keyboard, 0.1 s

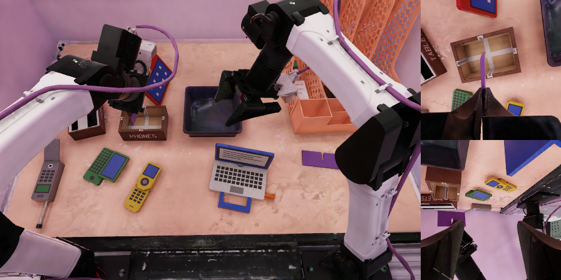R 40 499 354, -35 92 -15, 32 -3 -95, 68. L -186 535 391, 0 82 58, 97 15 -21, 3. Camera 701, 0 88 48, 100 0 0

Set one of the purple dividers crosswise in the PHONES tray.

R> x1 L> a2 f6 w12 i2 q2 l1 x3
